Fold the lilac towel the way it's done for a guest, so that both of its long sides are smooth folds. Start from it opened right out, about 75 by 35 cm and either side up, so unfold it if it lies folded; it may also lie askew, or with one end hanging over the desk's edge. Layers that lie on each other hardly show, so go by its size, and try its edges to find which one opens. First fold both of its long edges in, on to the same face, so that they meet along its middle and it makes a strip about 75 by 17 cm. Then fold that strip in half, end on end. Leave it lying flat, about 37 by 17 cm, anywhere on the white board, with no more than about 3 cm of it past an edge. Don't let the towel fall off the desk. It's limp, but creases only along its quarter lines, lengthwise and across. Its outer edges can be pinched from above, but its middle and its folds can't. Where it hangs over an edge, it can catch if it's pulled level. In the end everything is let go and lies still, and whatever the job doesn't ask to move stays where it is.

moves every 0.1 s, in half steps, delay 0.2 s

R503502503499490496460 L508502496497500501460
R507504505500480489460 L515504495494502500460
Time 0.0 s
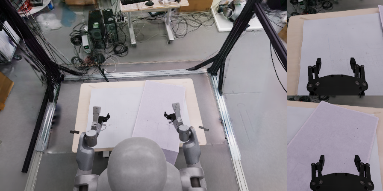C561 R550790376484560578598500520070e583777255 L430788370503558582600503494070e415779246

R516504508502472484464 L524504492492502499463
R516506510500466483483 L526502492491502501482
R519508511501466481493e605426532 L531504490491502501493e503502516
R519506511501466481500e594420534 L529502491492502499500e472490518
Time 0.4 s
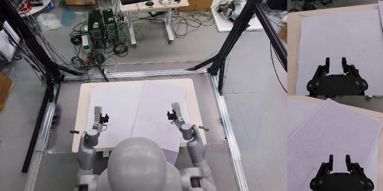C561 R550791377476562575593494535027e593772257 L432789369503562579600504494027e416780247

R521508508499464478500 L527504491491504501500
R522506510501466479500 L522502491492504505500
R521506512501466481500 L525504490490504503500
R519506511501466481500 L524504492490502503500
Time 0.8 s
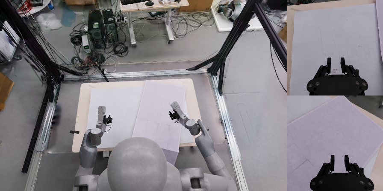C561 R553792379464566567578482560023e611757264 L439791367504568574600503492023e412778251

R521504514501466481500 L522504493492502504500
R519504511501466481500 L524504492492504504500e480488527
R521504514502466482500 L525504490490504503500e481488529
R519504513502466484500 L524502494491502501500
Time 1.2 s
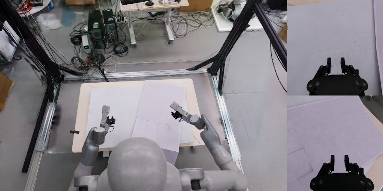C561 R556794380458570557560474576023e617747270 L444791365505572569599503490023e409777256

R519504513500466483500 L525502494491502501500
R518502515501466481500 L529506491491502501500e499496527
R518500515502468482500 L526504492491502501500e496492528
R514500514502468484500 L524504492491502501500
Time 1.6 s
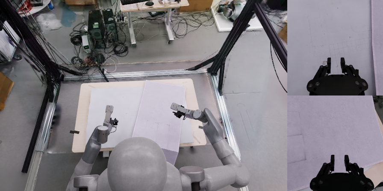C561 R560796382454577545532467589023e618742278 L450793362505577563599503488023e408775262

R512502513499466485500 L524502494493502502500
R512502515501466485500 L529504491491502501500e401410573
R512500515502466484500 L513504494492502505500e398392582
R512502513500466483500 L504498499495502509500
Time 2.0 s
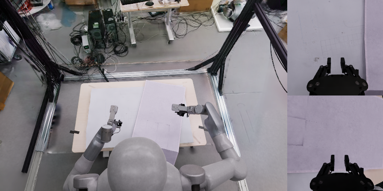C561 R562797383454582535509465593023e616741284 L456794359508581558599500487023e404771268

R510502514501466485500 L515498499494502506500
R512502515501466485500e487478542 L520500497492502504500e478432560
R512504513500466483500e486472544 L517498500492502504500
R514500514501466481500 L520500499493502502500
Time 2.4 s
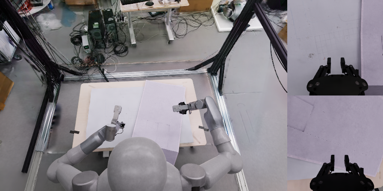C561 R565799385457587522478466591023e612740293 L461796357506586551599502485023e391754282

R512500513502464484500 L522500497493502502500
R512504513501464485500 L526502492493502502500e502450548
R512504513500466483500e481470540 L523500496493502502500e506452547
R510504512500466483500e481464540 L522500497492502504500
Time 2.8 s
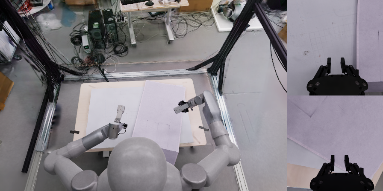C561 R569800387464592512451470582023e608736301 L465797355506589545599501483023e391746291

R514500514502466484500 L525500496493502502500
R514500514502466484500 L528502493491502501500
R513504511500466483500 L526504492491502501500e517466536
R512504513500466483500e475470534 L525502496493502502500
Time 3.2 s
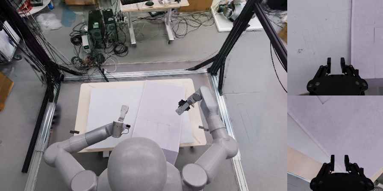C561 R571801389472596505432477569023e604732308 L470798353506592540598501482023e393740297

R515504512500464483500e476468532 L525502494493502502500
R514502514502464484500 L526504492491502501500e523474532
R507500509502480490500 L516502497e512466526
R504500508501484492500 L512498502497500501500
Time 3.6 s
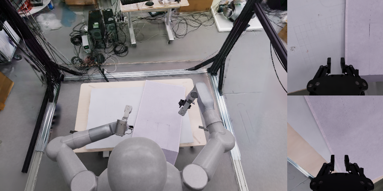C561 R575803391485599498412487546023e599727314 L476800350506595532598500480023e397735303

R509502505500480489500e486476516 L514500497496500501500
R504504506500478489500e485470518 L517502495496500501500e516472521
R506498506501488492500 L510502497e510464519
R506498506500488494500 L508498503499502502500
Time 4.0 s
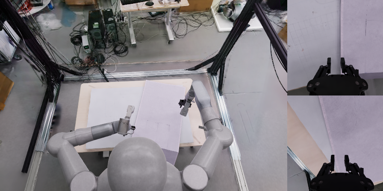C561 R576804392491600497406493534023e596725317 L479800349506596528598500480023e399731307

R507502505500484494500 L511500500496502501500
R504502506501482492500 L514502497496502501500
R504502506501484492500e487474512 L512502496496500501500e515476516
R501502504499490496500e490474511 L508502496e510476512
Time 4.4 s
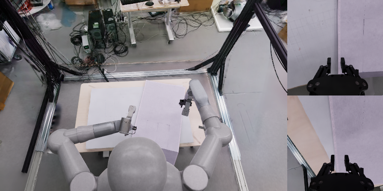C561 R578804393497600497403498525023e594722319 L480800349506596527598500479023e401727310

R508496503 L500498506
hold
hold
hold
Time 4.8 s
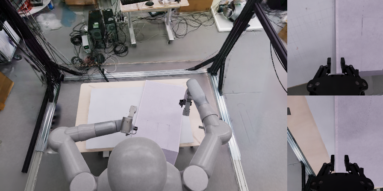C561 R578804393499600496402500521023e592720320 L481801349506597525598500479023e402725311

hold
R500522500 L503522499
R502540501 L505540498
R503544497 L505542491
R503536497 L505536493
R503530499 L504530495
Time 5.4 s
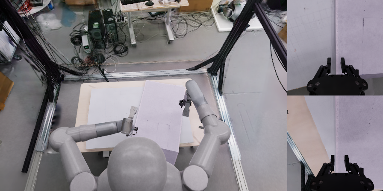C561 R578809393500600497402500520023e591722321 L482805349506596526598500479023e403727311

R501528498 L502526494499498502500e509502505
R499524497499498502500e489498507 L504522495e509500505
R501520498e489494507 L503516499
R510514502 L503514499
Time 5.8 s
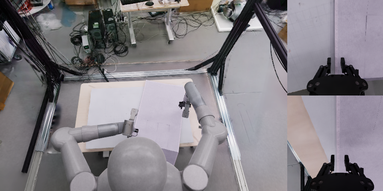C561 R578815393498600496402498520023e589725321 L483811348505597525598500480023e405729312

R504512501 L501516496
R500516500 L501518496
R503514499 L501514498
R501508498 L501508498
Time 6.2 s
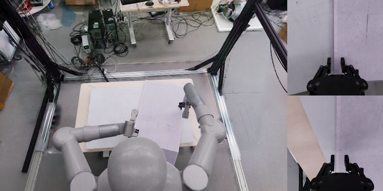C561 R579817394499600497402499519023e588725322 L483813348505597526598500480023e406730312

R501504498
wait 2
R501510498 L500514500
R501516498 L502524501
R501516498 L501526496
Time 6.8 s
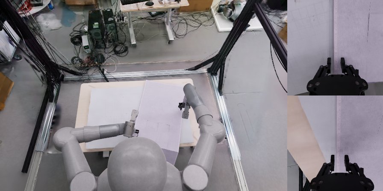C561 R579819394499600497402499520023e587726322 L483815348505597526598500480023e406731312

R501510498 L501514496
R500508500 L499512497
R500510500 L500514500
R498510499 L500516500
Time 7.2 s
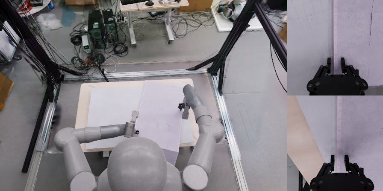C561 R579821394499600497402499520023e585727323 L484819348505597526598500480023e407732312

R501510498e492492505 L501516498
R501510498e489492507 L501516498
R508504503 L501514498
R503500503 L499506497
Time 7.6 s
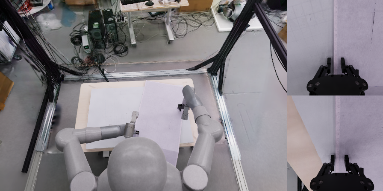C561 R579823393498600496402499519023e584727323 L484822348505597526598500480023e408733312

R501500503
hold
hold
hold
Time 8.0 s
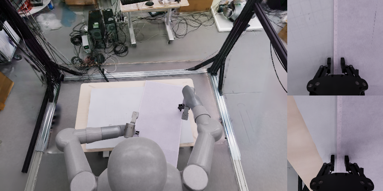C561 R579823393499600496402499520023e584726323 L484823348505597526598500480023e408734312

hold
hold
hold
hold
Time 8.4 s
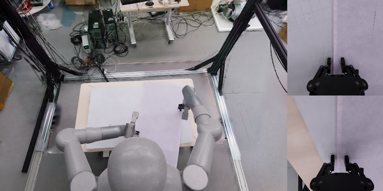C561 R579823393499600496402499520023e584726323 L484823348505597526598500480023e408734312

hold
hold
hold
hold
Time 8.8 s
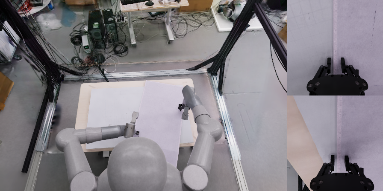C561 R579823393499600496402499520023e583726323 L484823348505597526598500480023e408734312

L500504500
L500508500
L500506500
hold
hold
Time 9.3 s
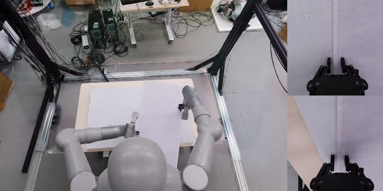C561 R579823393499600496402499520023e583726323 L484823348505597526598500480023e408734312

hold
L500504500
L500508500
L500506500
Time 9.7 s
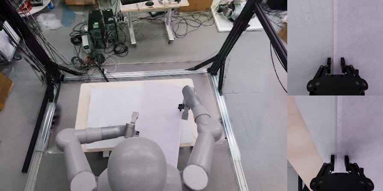C561 R579823393499600496402499520023e583726323 L484823348505597526598500480023e408734312

L500504500
L498504499
hold
hold
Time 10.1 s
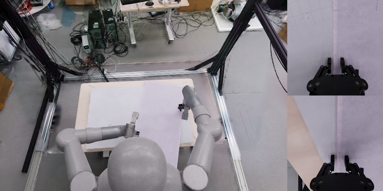C561 R579823393499600496402499520023e583726323 L484824348505597526598500480022e408735312

hold
hold
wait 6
R500500500500500500477 L498502499500498500478
R500500500500500500477 L498504499500498500478
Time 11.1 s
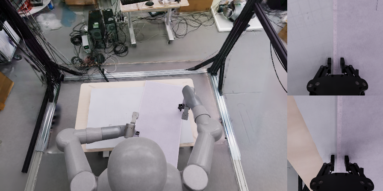C561 R579823393499600496402499520023e583726323 L484824348505597526598500480022e408735312

R500500500500500500488 L496502501500500500487
R500500500500500500492 L500502500500500500492
R500500500500500500492 L500500500500500500492
R500500500500500500492 L500500500500500500492
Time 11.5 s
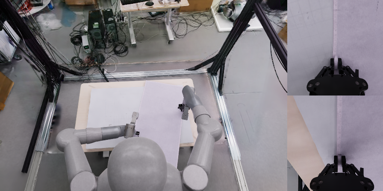C561 R579823393499600496402499520009e583726323 L484824348505596526598500480009e408734312

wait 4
R497492501500502500492 L493490514500504500492
R495486502500506500492 L486478527500506500492
R490486503500512500492 L471472551500512500492
R489492502501518498492 L468472565500516500492
R493496502500514500492 L474478554502510501492
